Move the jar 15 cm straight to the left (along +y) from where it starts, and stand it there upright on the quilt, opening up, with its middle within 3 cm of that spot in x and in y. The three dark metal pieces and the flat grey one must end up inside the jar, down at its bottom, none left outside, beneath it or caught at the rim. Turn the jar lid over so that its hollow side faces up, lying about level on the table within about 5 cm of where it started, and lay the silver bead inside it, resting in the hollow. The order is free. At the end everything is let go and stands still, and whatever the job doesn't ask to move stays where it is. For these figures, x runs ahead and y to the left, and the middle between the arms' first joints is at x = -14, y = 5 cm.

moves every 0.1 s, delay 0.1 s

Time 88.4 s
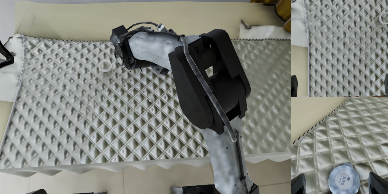C564 R527628355572546552557502418070 L425571301498589545600499506098

R510526498503503491500
R506525498500502493500
R506526497498501493500
R506525497497501493500
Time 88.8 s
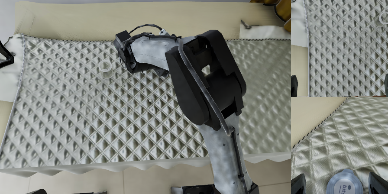C564 R528631356574543552555506417070 L425571301498589545600499506098

R506524497496500493500
R505525496496500492500
R505526495496500492500
R506525495495500492500
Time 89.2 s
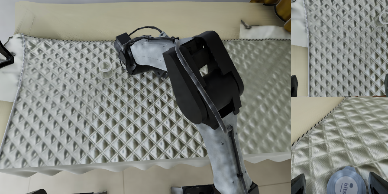C564 R528633356574542552555508417070 L425571301498589545600499506098

R507524495495500492500
R506521496495500492500
R506520496495500492500
R506519495495500492500
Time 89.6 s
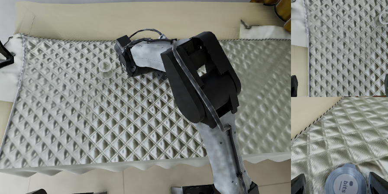C564 R528635356574542553555508417070 L425571301498589545600499506098

R506517495495500492500
R506516495495500492500
R506516495495500492500
R506516495495500492500
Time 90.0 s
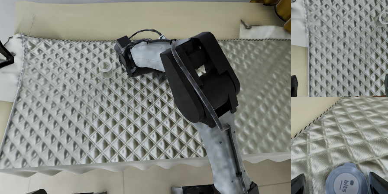C564 R528636356574542553555507417070 L425571301498589545600499506098

R505514495495500493500
R504508496497500495500
R503501498498500498500
hold
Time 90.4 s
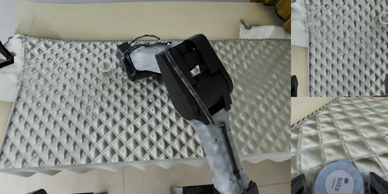C564 R529640355577539551555502417070 L425571301498589545600499506098

hold
R500500499499500500472
R500500500500500500472
R499500500500500500486
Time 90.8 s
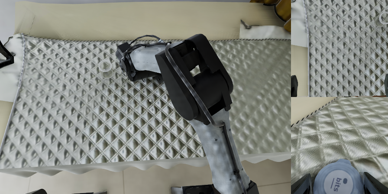C564 R529640355577539551555501417050 L425571301498589545600499506098

R499500500500500501493
R500500500500500500493
R500500501500500501493
R499489500496501506490
R499479500491502511490
R498475500488503517490
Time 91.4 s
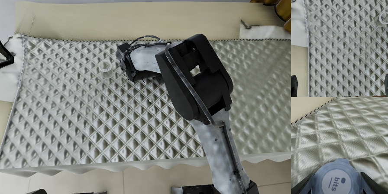C564 R530640354577542549555498416050 L425571301498589545600499506098

R497474500486504521490
R497476498486504523490
R495481496485504524490
R494486494484504525490
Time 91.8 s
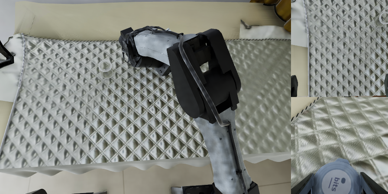C564 R530636355570561538550496414050 L425571301498589545600499506098

R493488494484504526490
R492489494485504526490
R491490493485504526490
R490492492485504526504
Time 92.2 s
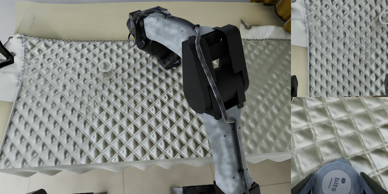C564 R530634355556579524546494411050 L425571301498589545600499506098

R489494492485504526500
R490498491485504526490
R489503490484505526490
R489506489484505527490
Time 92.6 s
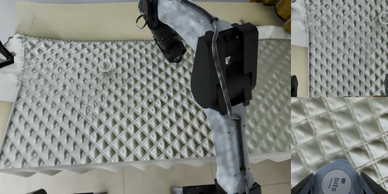C564 R530630355537592512541495409050 L425571301498589545600499506098

R487505489485505527490
R486504489486504528490
R485502490488504528490
R484502492490505529490
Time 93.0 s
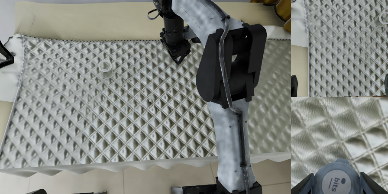C564 R529632354516599498536493407050 L425571301498589545600499506098

R484502493491505529490
R484501496492506530490
R483501496493506530490
R483501497494506530490
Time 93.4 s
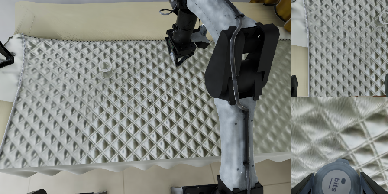C564 R529632353494599491531493405050 L425571301498589545600499506098

R483502496494506530490
R483501498496506531504
R483498501498506531490
R483495503500506532493
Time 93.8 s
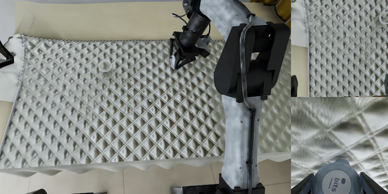C564 R528635350467593484523491403050 L425571301498589545600499506098

R482491505503506532493
R481491505504506532493
R481491505505506531490
R482494506505503523490
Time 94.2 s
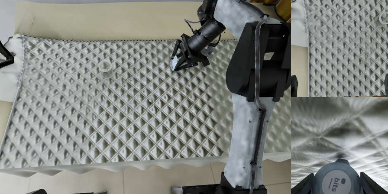C564 R528636350445582486515493401050 L425571301498589545600499506098

R484497507506501516490
R486496507506499510490
R488498506505498507490
R490498505505498505490
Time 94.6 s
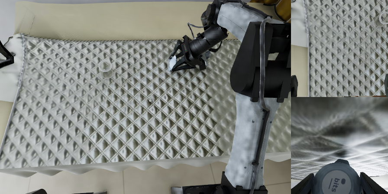C564 R526636350435575489513496401050 L425571301498589545600499506098

R491499504504498505521
R491499503503498505521
R491498503503498504515
R492498502502499504500
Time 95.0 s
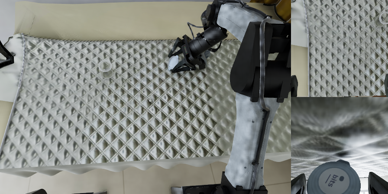C564 R526636351434575490513498401069 L425571301498589545600499506098

R492498502502499504500
R493498501502499504500
R494498500501499504500
R496498500500500503500
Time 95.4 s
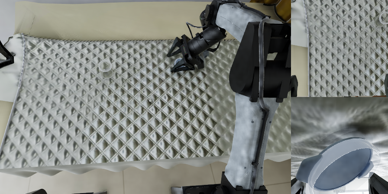C564 R524636351433574490514500401069 L425571301498589545600499506098

R498498500
hold
hold
hold
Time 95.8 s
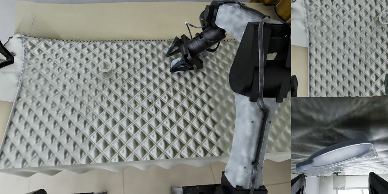C564 R524635351432572490514500401069 L425571301498589545600499506098

hold
hold
hold
hold
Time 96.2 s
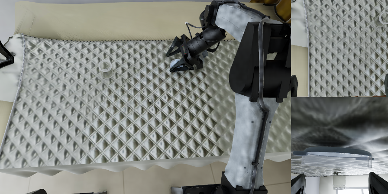C564 R524635351432572490514500401069 L425571301498589545600499506098

hold
hold
hold
hold
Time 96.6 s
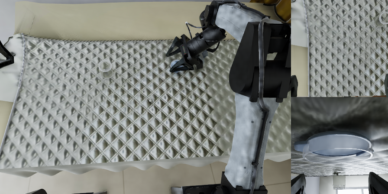C564 R524635351432572490514500401070 L425571301498589545600499506098

hold
R500490500
R500480500
R496469492501497495500
R492459487503494490500
R488459477505490485500
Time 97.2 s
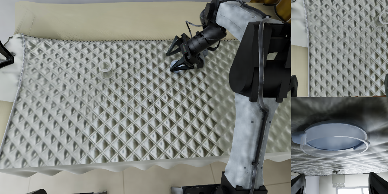C564 R523634350433573488515498401070 L425571301498589545600499506098

R487455473508488481500
R489464471509488480464
R493478468508488479464
R496495468508488478481
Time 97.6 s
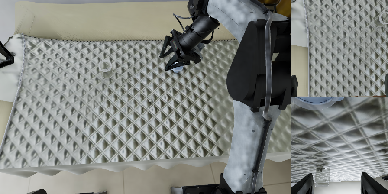C564 R516624340448584483530500405034 L425571301498589545600499506098

R496503471509488478500
R496503477512487479500
R495500482515487481500
R495499485517487482500
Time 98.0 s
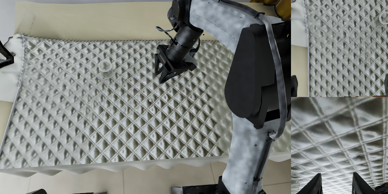C564 R512629328466592478543495410034 L425571301498589545600499506098

R495499486518486482500
R494499488519486483500
R494499489519486484500
R495500490519487485500
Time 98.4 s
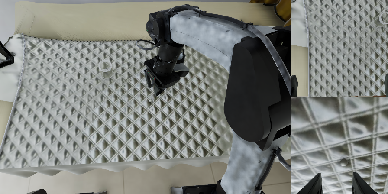C564 R508633317487598484560495420034 L425571301498589545600499506098

R496500494519488487500
R498497501517492490500
R501498509514497494500
R503499515512500497500
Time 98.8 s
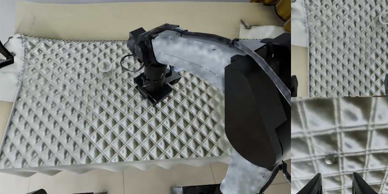C564 R505637312499600492569495428034 L425571301498589545600499506098

R504500514510501499500
R503499513508502499500
R502499512507502500500
R502498512507501499500
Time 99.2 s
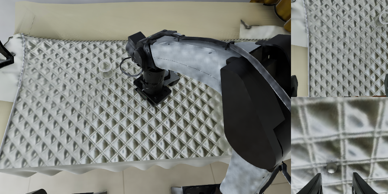C564 R506639313499600495569497428034 L425571301498589545600499506098

R503500510506501499500
R503501509506501499500
R504501509505502499500
R504500509505502498500
